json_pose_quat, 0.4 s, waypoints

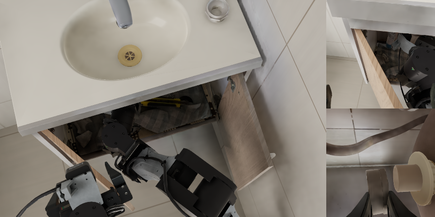R 441 41 301, 91 -42 4, -2 5 100, 18. L 189 176 459, 83 17 -53, 21 -98 2, 98. Camera 43 52 1245, 31 -7 -95, -22 -98 0
{"right": {"position": [0.441, 0.041, 0.301], "rotation": [0.613, 0.577, 0.383, 0.380], "gripper": 0.018}, "left": {"position": [0.189, 0.176, 0.459], "rotation": [0.044, -0.869, -0.099, -0.483], "gripper": 0.098}}

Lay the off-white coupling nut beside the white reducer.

{"right": {"position": [0.442, 0.045, 0.302], "rotation": [0.608, 0.572, 0.387, 0.391], "gripper": 0.005}, "left": {"position": [0.189, 0.175, 0.459], "rotation": [0.048, -0.868, -0.099, -0.485]}}
